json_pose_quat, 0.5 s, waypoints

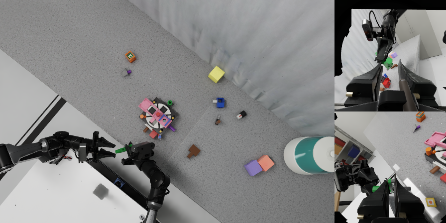R 241 -4 169, 13 84 -53, 70 -46 -55, 7. L 183 46 152, 44 -89 12, -71 -43 -56, 34. Camera 274 -165 1503, 13 9 -99, 61 -79 1
{"right": {"position": [0.241, -0.004, 0.169], "rotation": [0.424, -0.820, -0.303, -0.235], "gripper": 0.007}, "left": {"position": [0.183, 0.046, 0.152], "rotation": [0.190, 0.434, -0.501, 0.724], "gripper": 0.034}}

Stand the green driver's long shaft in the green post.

{"right": {"gripper": 0.000}, "left": {"position": [0.196, 0.025, 0.158], "rotation": [0.181, 0.430, -0.499, 0.730], "gripper": 0.033}}
